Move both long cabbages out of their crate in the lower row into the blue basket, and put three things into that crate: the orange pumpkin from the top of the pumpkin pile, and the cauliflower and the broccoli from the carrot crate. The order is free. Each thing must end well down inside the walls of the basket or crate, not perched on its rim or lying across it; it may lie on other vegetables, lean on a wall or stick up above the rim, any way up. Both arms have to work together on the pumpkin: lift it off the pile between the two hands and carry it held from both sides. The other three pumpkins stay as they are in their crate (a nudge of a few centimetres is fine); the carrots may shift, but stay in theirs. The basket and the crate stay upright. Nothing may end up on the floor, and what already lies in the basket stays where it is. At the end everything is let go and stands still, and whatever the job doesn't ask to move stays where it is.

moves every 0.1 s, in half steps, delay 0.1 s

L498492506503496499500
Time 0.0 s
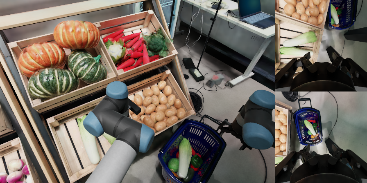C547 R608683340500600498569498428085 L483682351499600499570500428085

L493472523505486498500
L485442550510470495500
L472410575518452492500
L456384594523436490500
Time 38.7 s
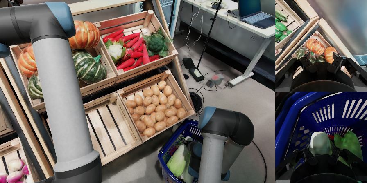C547 R595804397502584554581530450071 L395568392469567567536443574085

R500500500500500500514
R502498501500500500508
R501486496
R501472492
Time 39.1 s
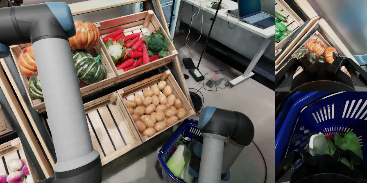C547 R595804396502584554581530450085 L395568392469567567536443574085

R499452487
R499442485
R500416477
R500398472
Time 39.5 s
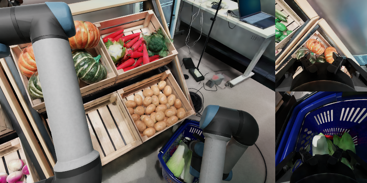C547 R595794393502584554581530450085 L395568392469567567536443574085

R492380476501500503491
R483376483502502507491
R468376499503504514482
R455378511504506517490
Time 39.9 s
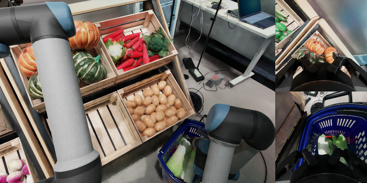C547 R592772390500584555579534449075 L395568392469567567536443574085

R444382524505506521482
R441384527505506521491
R439386531504506523483
R441386531504506523490
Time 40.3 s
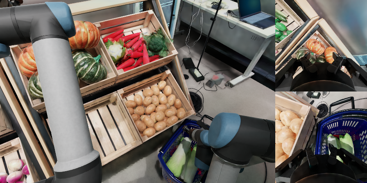C547 R582751394491582557572545447056 L395568392469567567536443574085

R441384531504506523482
R441384531506506524490
R439382532507508522483
R439384531506508524491
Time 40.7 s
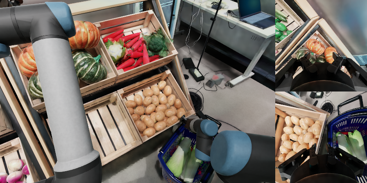C547 R572730400482578560562556445037 L395568392469567567536443574085

R439382531504506523482
R439384531504506523490
R439382531505506521482
R439384531507506522491
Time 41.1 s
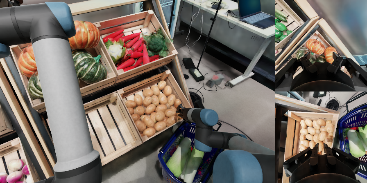C547 R561709405474573563551566444018 L395568392469567567536443574085

R439382531506506524482
R439382531504506523491
R439382531504506523491
R440382529504506523500
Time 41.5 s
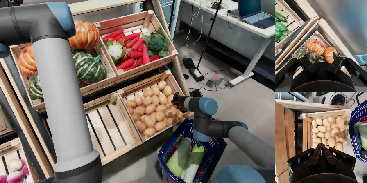C547 R551689411467567566539574445001 L395568392469567567536443574085

R438382528506508524500
R438382528504508523500
R437382530504506523499
R440382529504506523499
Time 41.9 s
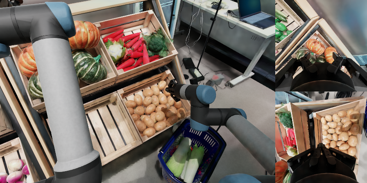C547 R540668416461560570525580445001 L395568392469567567536443574085

R461426517503504514499
R482470508502502507499
hold
hold
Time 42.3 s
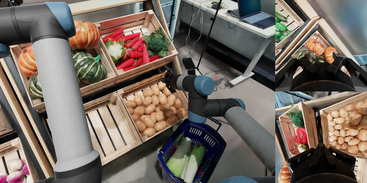C547 R536658419458556572518582446001 L395568392469567567536443574085

hold
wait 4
R493494506
R479480526503504503499
R456460554505508510499
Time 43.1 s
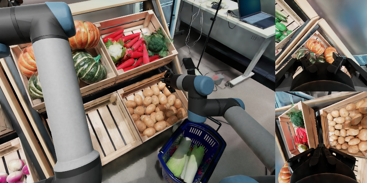C547 R534657420458556572518582446001 L395568392469567567536443574085

R431442581506512517499
R408428598509512522499
R385422606510514530499
R364422605513514535499
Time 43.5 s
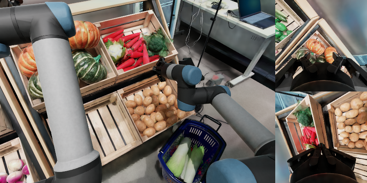C547 R519645437457546578502587450001 L395568392469567567536443574085

R346424596510514540499
R337428582512512543499
R335438564508510546499
R340448544508508546499
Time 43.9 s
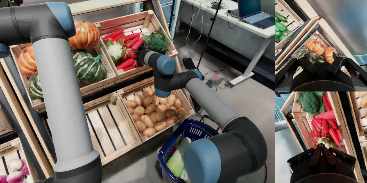C547 R490631453454528584475587457001 L395568392469567567536443574085

R355460527505506543499
R378470512506504536499
R407480503504502529499
R442490500502500518499
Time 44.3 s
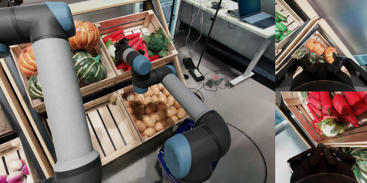C547 R467625456451514586453579461001 L395568392469567567536443574085

R475496499501500509499
R494500500
hold
hold
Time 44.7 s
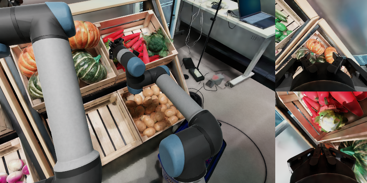C547 R464624456450511586450577461001 L395568392469567567536443574085

hold
L496506522501500496500
L487520580503496486500
L474546655505490476500
L467574706504486467500
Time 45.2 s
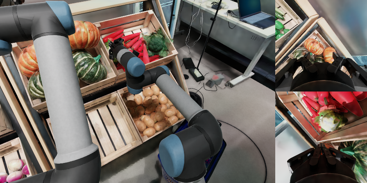C547 R464625456450511586450577461001 L393571404472568568530439574085

L469598719505486465500
L475600691504488467500
L483578630502490477500
L493538559500496489500
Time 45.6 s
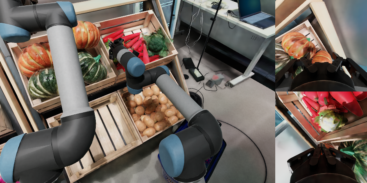C547 R464625456450511586450577461001 L388588439480571567511433574085

L499512515
hold
hold
hold
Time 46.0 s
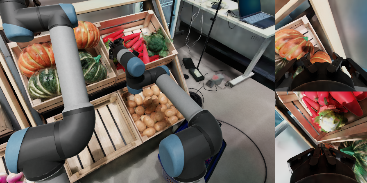C547 R464625456450511586450577461001 L388590441481572567510434574085

hold
R491498507 L501508509501500498470
R482498514 L504516517500500500470
R475498521 L505524521500500500471
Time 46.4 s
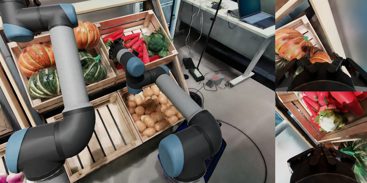C547 R462624457450511586450577461001 L388590442481572567510433574069

R481500516 L504522518500500500486
R481498516 L504520517
R480498518 L506520517
R484498515 L505518515
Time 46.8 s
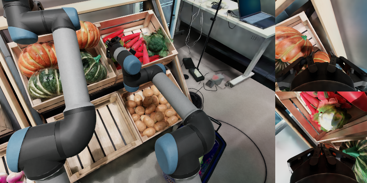C547 R458624460450511586450577461001 L389595445481572567510433574055

R489502513 L502512511
R493502512 L498508510
R490500515 L498514512
R490500515 L499516515
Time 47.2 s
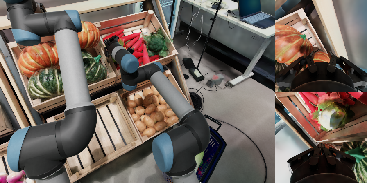C547 R456625463450511586450577461001 L389597447481572567510433574055

R484498513 L505518515
R481496512 L509518516
R478494507 L514518514
R479494505 L515514512
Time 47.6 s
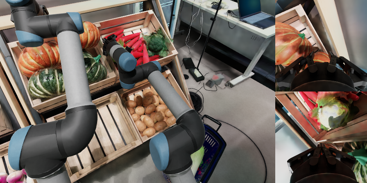C547 R453624465450511586450577461001 L390600450482572567510433574055

R487496501 L511508506
R493498502 L506502502
R498498499 L504498500
R496498499 L505498498
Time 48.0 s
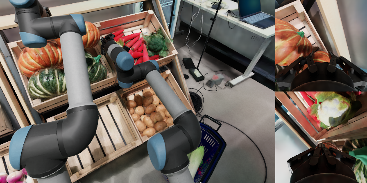C547 R451624465451511586450577461001 L391601451482572567510433574055

R496498499 L505498498
R494498498 L505498498
R493496495 L506498500
R492494493 L506500500
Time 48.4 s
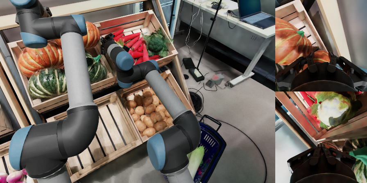C547 R451624466451512586450577461001 L392602451481572567510433574055

R489492489 L507500503
R485490488500496500499 L511502504
R484490485 L513502505498502499500
R482490485 L515506506
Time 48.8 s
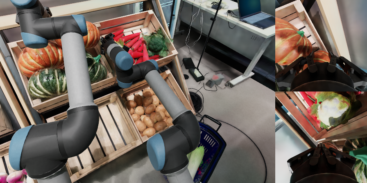C547 R451623466451512586450577461001 L392601451481572567510433574055

R479488481502494501499 L517506506499504497500
R478484479504494501499 L518508509
R479478477504494501499 L521502508
R481474476502494501499 L522496504
